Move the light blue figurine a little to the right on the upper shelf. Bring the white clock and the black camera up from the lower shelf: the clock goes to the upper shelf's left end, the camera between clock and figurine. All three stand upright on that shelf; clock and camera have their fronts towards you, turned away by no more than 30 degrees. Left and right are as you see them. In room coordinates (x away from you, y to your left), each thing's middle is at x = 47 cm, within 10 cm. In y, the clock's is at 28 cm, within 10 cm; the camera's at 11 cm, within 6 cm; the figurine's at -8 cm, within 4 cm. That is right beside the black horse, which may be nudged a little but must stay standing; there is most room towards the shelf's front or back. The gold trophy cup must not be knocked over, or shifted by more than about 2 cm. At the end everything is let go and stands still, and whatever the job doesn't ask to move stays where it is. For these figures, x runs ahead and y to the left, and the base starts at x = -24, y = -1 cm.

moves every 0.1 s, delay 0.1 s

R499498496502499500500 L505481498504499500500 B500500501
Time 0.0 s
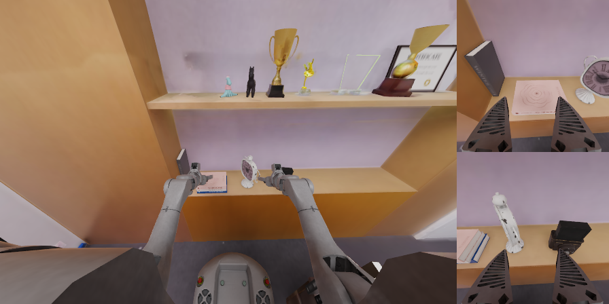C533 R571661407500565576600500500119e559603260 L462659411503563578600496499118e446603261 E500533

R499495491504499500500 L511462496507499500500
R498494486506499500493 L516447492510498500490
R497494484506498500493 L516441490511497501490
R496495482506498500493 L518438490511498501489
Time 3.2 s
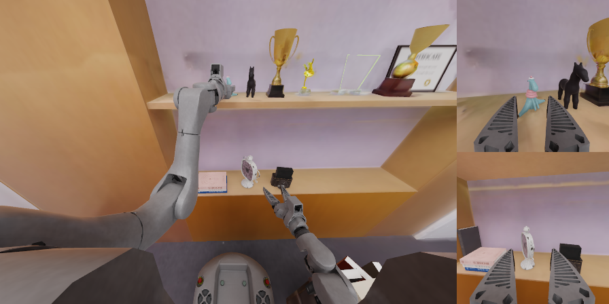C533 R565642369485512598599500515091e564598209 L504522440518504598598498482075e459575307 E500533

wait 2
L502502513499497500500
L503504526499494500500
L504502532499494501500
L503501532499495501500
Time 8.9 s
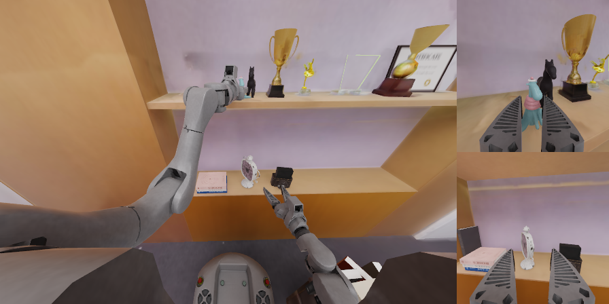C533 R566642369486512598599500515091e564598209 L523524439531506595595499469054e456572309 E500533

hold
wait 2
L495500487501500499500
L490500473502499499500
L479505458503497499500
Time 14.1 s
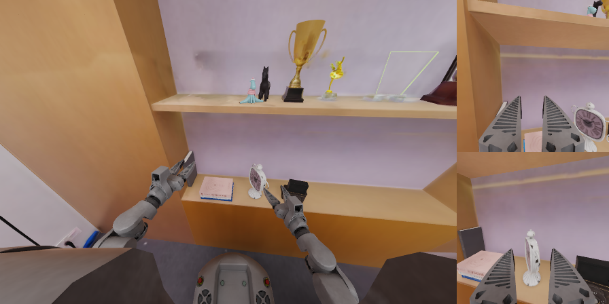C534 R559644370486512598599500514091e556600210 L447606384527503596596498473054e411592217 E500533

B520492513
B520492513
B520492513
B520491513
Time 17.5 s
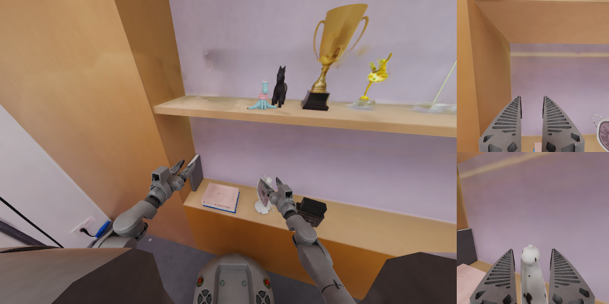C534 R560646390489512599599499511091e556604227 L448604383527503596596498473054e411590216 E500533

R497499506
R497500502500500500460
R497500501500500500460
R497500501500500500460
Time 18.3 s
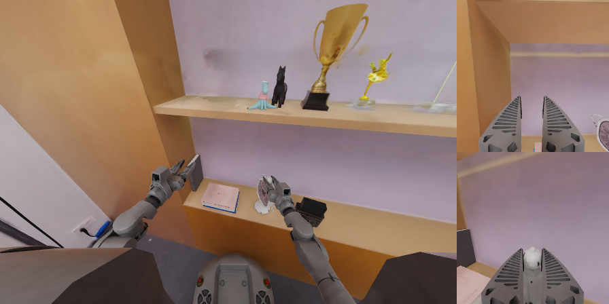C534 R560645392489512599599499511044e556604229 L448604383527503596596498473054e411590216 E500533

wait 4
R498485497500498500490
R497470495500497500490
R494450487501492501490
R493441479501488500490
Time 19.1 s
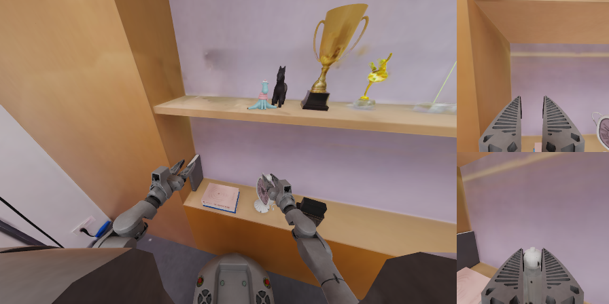C534 R557635390483512598599500517044e559603225 L448604383527503596596498473054e411590216 E500533

R490438473501485499490
R487440470500484499490
R485441468500483499490
R483442467501481500490
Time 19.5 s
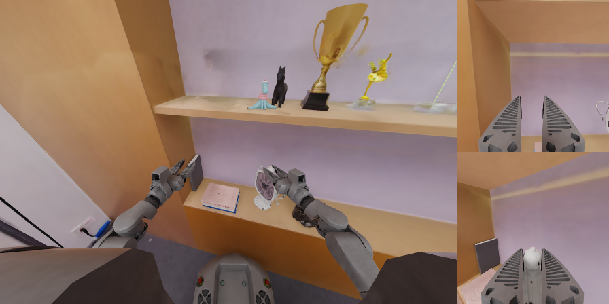C534 R552611378462512592592500538044e570601217 L448604383527503596596498473054e411590216 E500533

R482443466501480500490
R482443466501481499490
R481443465501480499490
R480443464501480499490
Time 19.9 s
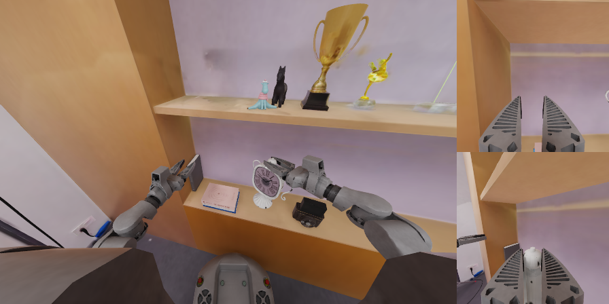C534 R545589364438511578578501562044e584598219 L448604383527503596596498473054e411590216 E500533

R480442466501480499490
R479442466501480499490
R480441468501480499490
R480440468502481499490
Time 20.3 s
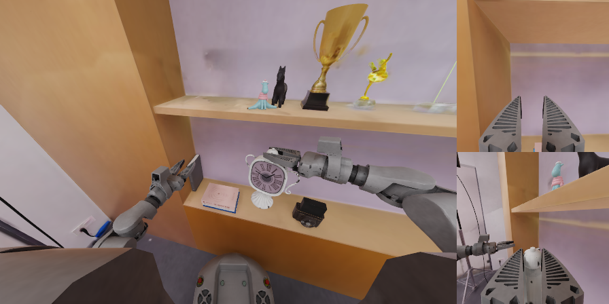C534 R536566350419511557557502582044e598594231 L448604383527503596596498473054e411590216 E500533

R481439470502482499490
R482439472502483499490
R482438475502484499490
R481436477502485499490
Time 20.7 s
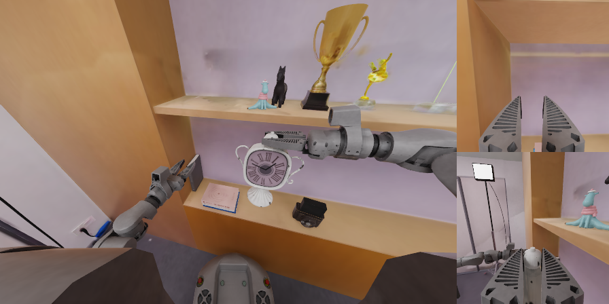C534 R528543338407511535535501594044e609586251 L448604383527503596596498473054e411590216 E500533

R479436478502486499490
R480435481502488499490
R479433486503491499490e520446548
R479432489503492499490e520439539
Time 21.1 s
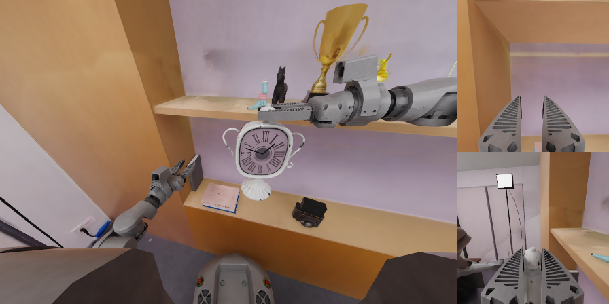C534 R518520330402511516516503599044e617570272 L448604383527503596596498473054e411590216 E500533

R479432495504495499490
R478428499505498500490
R475427505504500501490
R474428509504501501490e498435531
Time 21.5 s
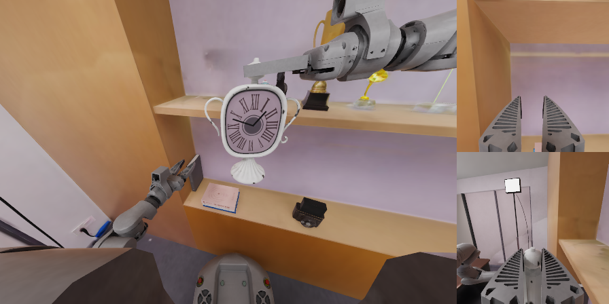C534 R507497330401512510510504599044e620547288 L448604383527503596596498473054e411590216 E500533

R471430516505502501490e488438535
R469429521506503501490
R465437526505503501490
R461445528504502502490
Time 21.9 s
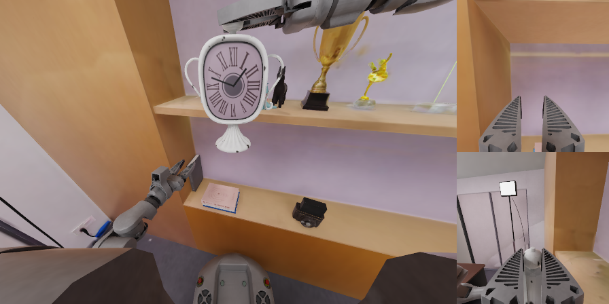C534 R494476341402513514515502599044e612527302 L448604383527503596596498473054e411590216 E500533

R460456536503502502490
R460462540502502501490e462465522
R461468543502503501490e463468517
R462467544503503502490
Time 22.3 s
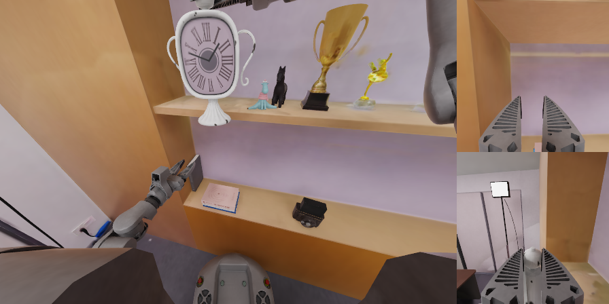C534 R479466361403514520520501598044e596514314 L448604383527503596596498473054e411590216 E500533

R461474546502502502490
R461479547502502502490
R462480547502503503490
R461483547501503502490
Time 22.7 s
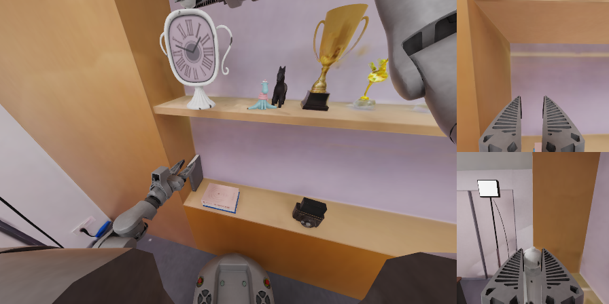C534 R464461383404513525525500597044e579505318 L448604383527503596596498473054e411590216 E500533

R463487544501502502490
R466489540502502502490
R470494533502502502490
R473499528
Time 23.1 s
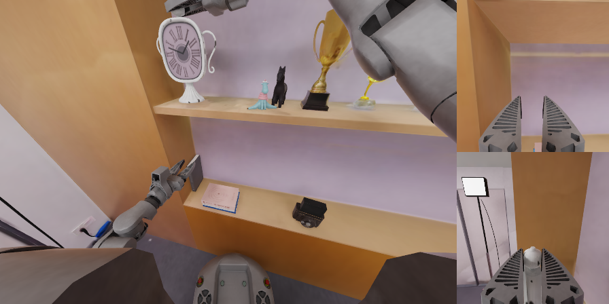C534 R452462403405513530530500595044e560498319 L448604383527503596596498473054e411590216 E500533

R479504520501501501490
R484507514
R490508505
R496508502
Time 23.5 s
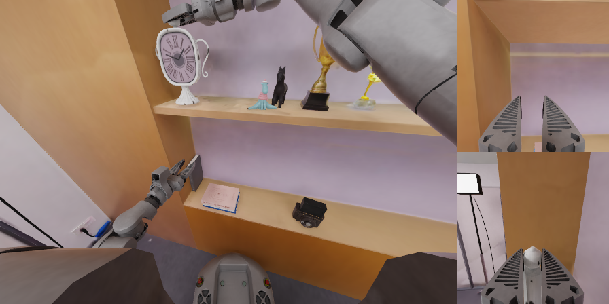C534 R446467410406513531532499595044e549497317 L448604383527503596596498473054e411590216 E500533

hold
hold
hold
hold
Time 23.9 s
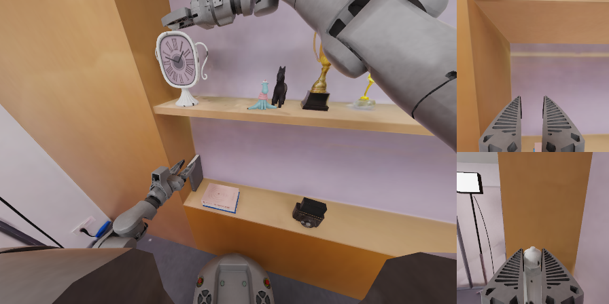C534 R446467409406512531531499595044e550499318 L448604383527503596596498473054e411590216 E500533

R500499500500500501537
R500499500500500501536
R501499500499500501533
R501497500499500501508
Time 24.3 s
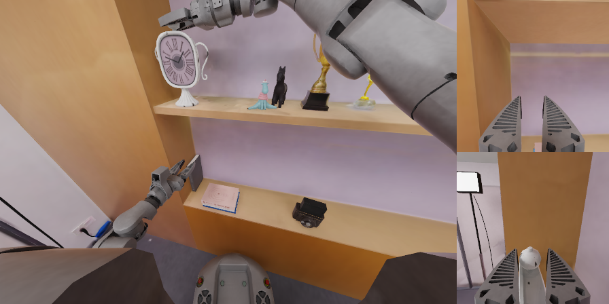C534 R446468410406512531531499595078e550499318 L448604383527503596596498473054e411590216 E500533

R500498499
R499498497
R500498498
R513497498
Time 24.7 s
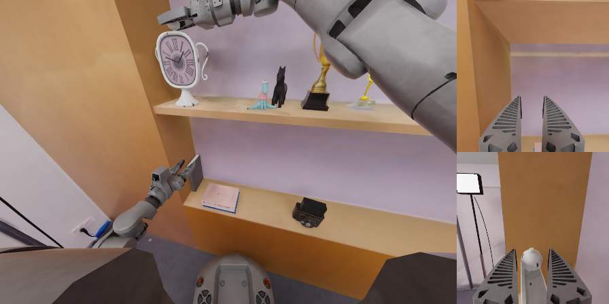C534 R446467409406512531531499595079e553499318 L448604383527503596596498473054e411590216 E500533

R524495494
R538493491
R546492489
R546498479500502501500
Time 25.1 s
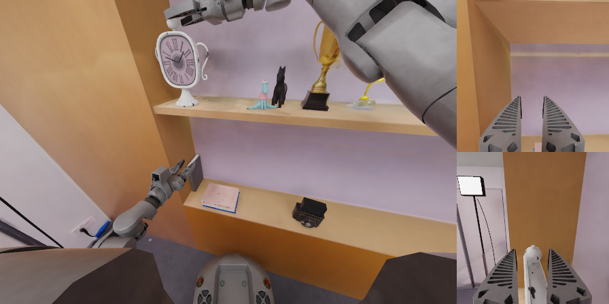C534 R458464405405511530530500595079e565502320 L448604383527503596596498473054e411590216 E500533

R531504480500503501500
R534515474500504500500
R534521459501506502500
R535533451502509503500e549566491
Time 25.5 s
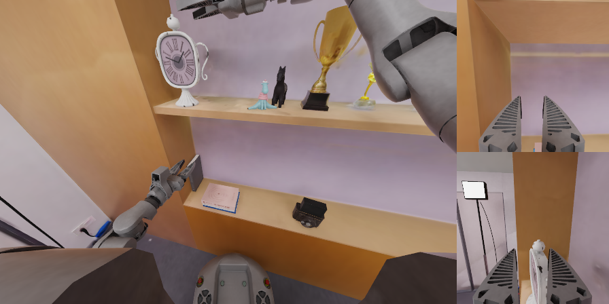C534 R471462390407506535535499594079e584514318 L448604383527503596596498473054e411590216 E500533

R530547450501510503500e539572486
R523554451500509503500
R521555452500509503500
R521551452501509503500
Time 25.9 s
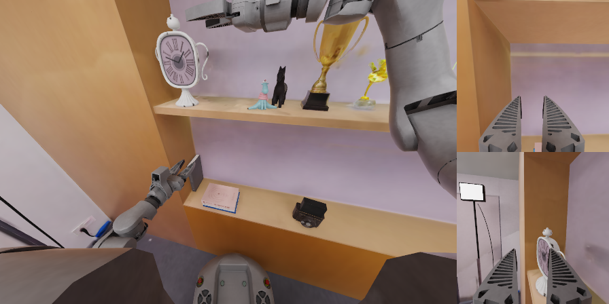C534 R481477368412499548548499588079e601538310 L448604383527503596596498473054e411590216 E500533

R522556459501507501500
R523560464500505500500
R524567472498503498500e525551445
R524573477497502496500e516553442
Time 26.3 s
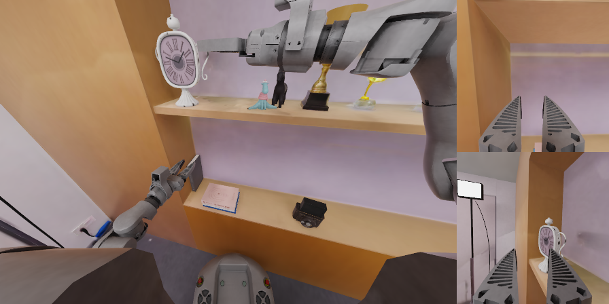C534 R491495352416495554554496584079e612557291 L448604383527503596596498473054e411590216 E500533

R524578484496500493500
R523579487496498492500
R524577491495497493500
R524576492494496493500
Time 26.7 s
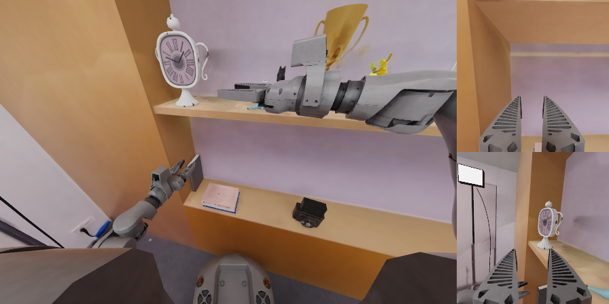C534 R502521347416504554553491584079e614575270 L448604383527503596596498473054e411590216 E500533

R524574496495495492500
R524572498496494491500
R525568501496494492500
R525566503496494491500
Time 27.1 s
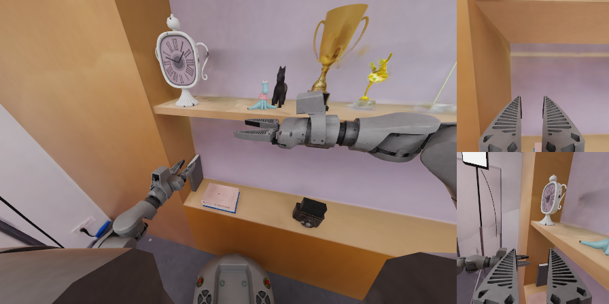C534 R513549347413517547546489588079e613584252 L448604383527503596596498473054e411590216 E500533

R527565505497494490500
R528565505498494490500e504497481
R531563506498496491500e503498486
R533559507497497491500
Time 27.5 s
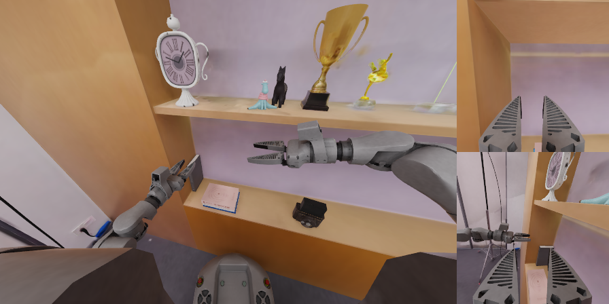C534 R525574349414531540538486591079e615582243 L448604383527503596596498473054e411590216 E500533

R536559507497497490507
R538557508498498490507
R540555509498499490506
R542554509497500491500
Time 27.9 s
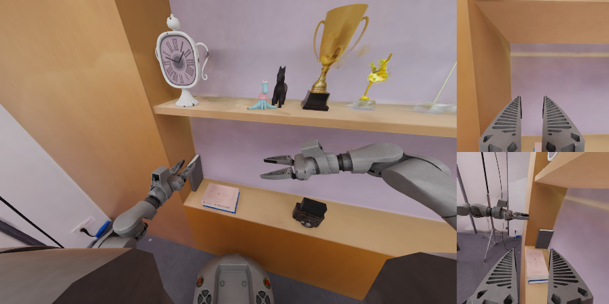C534 R541598353418544537534484593085e617580240 L448604383527503596596498473054e411590216 E500533

R545551509497501491505
R546548510498502491500e509488501
R548546511498503491505e511486502
R551548510497504490500
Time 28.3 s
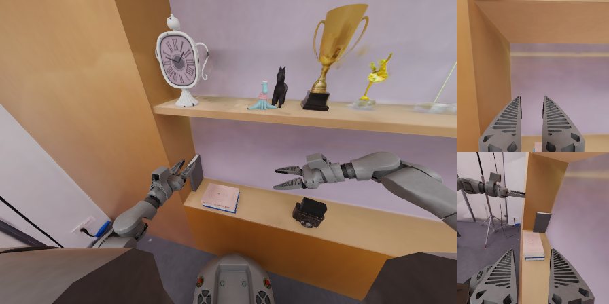C534 R560617357425555538535484592090e620577241 L448604383527503596596498473054e411590216 E500533

R553546511496505490500
R552541512497505491500
R554539513497506492505
R554538513496506492505e504493514
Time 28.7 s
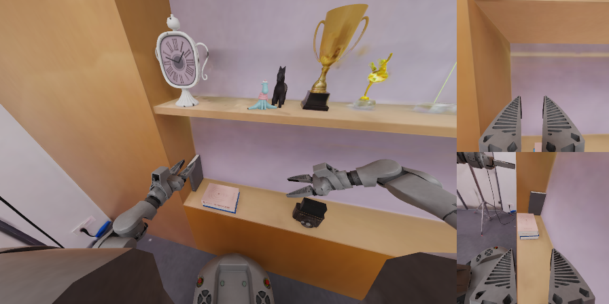C534 R582636361436566540541485590092e621575244 L448604383527503596596498473054e411590216 E500533

R556536513496507492506e504493517
R560530517497508492500
R557530516496508492500
R554528516496508493500
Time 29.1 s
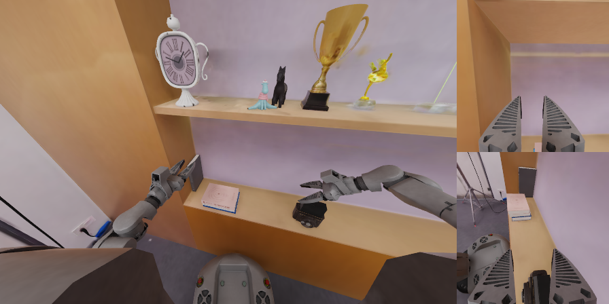C534 R605652364449576540549487586097e621574251 L448604383527503596596498473054e411590216 E500533

R545521515497507495500
R536515514498506497500
R518507509500503498500
R503500505e502497502
